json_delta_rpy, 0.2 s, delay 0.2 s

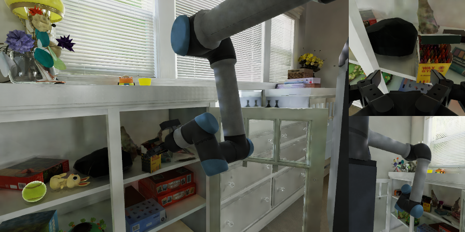R 630 -6 109, 86 1 -51, 1 -100 0, 85. Camera 120 539 349, 59 -80 -11, -81 -59 -2

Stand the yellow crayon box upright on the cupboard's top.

{"arm": {"position": {"x": 1.0, "y": -5.2, "z": -0.4}}}
